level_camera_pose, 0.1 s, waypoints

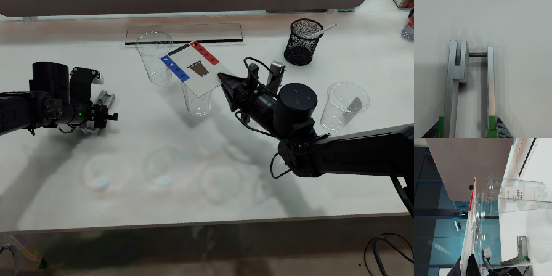R 34 450 436, -66 2 75, 1 100 -1, 1. L -279 590 449, 13 80 58, 98 0 -22, 43. Camera 604, 0 84 54, 100 0 0
R508612359434502575501600499001 L430647362513580558598500478043

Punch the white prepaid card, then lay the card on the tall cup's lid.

R508613360433501575501600499000 L430647362513580558598500479039
